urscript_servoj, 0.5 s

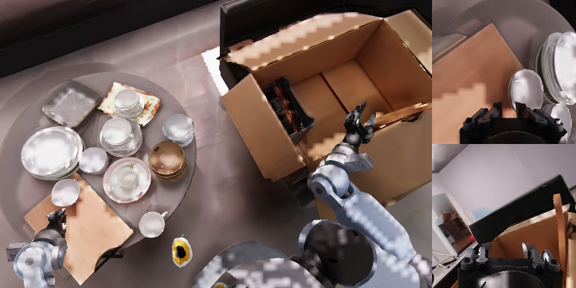R joints -119 68 69 134 61 34 66, 122 -692 327, 18 -98 -5, -83 -12 -54, 53. L joints 23 -50 9 -86 -131 9 -55, 641 217 96, 57 -22 -79, 60 -56 58, 23. Camera 136 -23 1134, 28 -28 -92, -71 -70 0
servoj([-2.0766, 1.1804, 1.2128, 2.3310, 1.0667, 0.6002, 1.1458]) # right
rq_move(123) # right
servoj([0.4077, -0.8640, 0.1616, -1.4973, -2.2874, 0.1655, -0.9659]) # left
rq_move(198) # left

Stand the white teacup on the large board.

servoj([-2.0198, 1.2837, 0.9663, 2.3390, 0.8988, 0.6905, 0.7150]) # right
rq_move(215) # right
servoj([0.4870, -0.7691, 0.1889, -1.7466, -2.2136, 0.1894, -1.0348]) # left
rq_move(199) # left
